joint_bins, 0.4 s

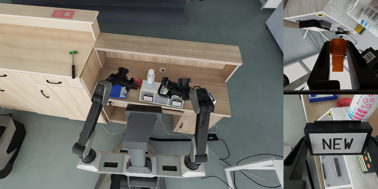R joints 10 122 -65 -22 48 -44, 437 -134 197, 36 83 -42, 93 -34 13, 76. L joints -19 150 -125 30 -39 -64, 487 45 141, 14 -75 -65, 52 -50 69, 21. Camera -152 -27 1104, 51 3 -86, 6 -100 -1

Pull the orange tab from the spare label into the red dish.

112 123 121 163 118 116 84 126 129 128 121 143 152 0
